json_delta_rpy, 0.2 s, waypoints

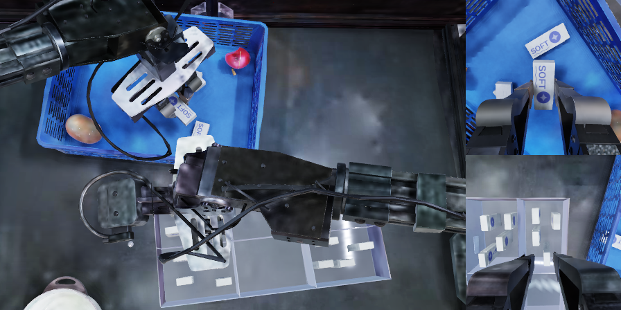R 72 21 127, -2 14 -99, 99 11 -1, 17. L 246 54 70, -5 -6 -100, -70 71 -1, 19. Camera 1 0 729, 24 -4 -97, -1 -100 4

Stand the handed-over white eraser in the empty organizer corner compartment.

{"right": {"position": {"x": 57.2, "y": -44.0, "z": 41.8}, "rotation": {"roll": 0.2, "pitch": 2.8, "yaw": -7.6}, "grip": 0.33}, "left": {"position": {"x": 6.8, "y": -19.7, "z": 27.0}, "rotation": {"roll": -11.9, "pitch": 0.1, "yaw": -24.5}, "grip": 0.00}}
